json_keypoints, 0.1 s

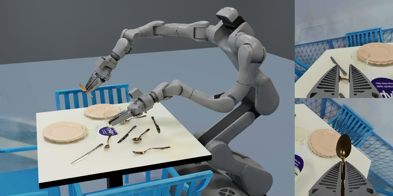R 747 -241 185, 70 6 -71, 48 -78 40, 7. L 676 57 104, 92 19 -34, 13 -97 -20, 30. Camera 1053 1629 822, -32 -88 -34, -94 34 0
{"right": {"points": [663.4, -248.8, 270.1, 740.7, -230.7, 179.1, 753.8, -251.9, 190.0]}, "left": {"points": [565.6, 34.2, 144.5, 679.2, 33.0, 98.6, 672.9, 81.5, 108.7]}}

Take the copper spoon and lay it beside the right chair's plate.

{"right": {"points": [685.3, -271.4, 250.4, 764.9, -262.7, 160.4, 776.5, -274.4, 171.8]}, "left": {"points": [615.7, 45.0, 145.2, 722.4, 53.0, 85.4, 709.7, 101.6, 90.5]}}
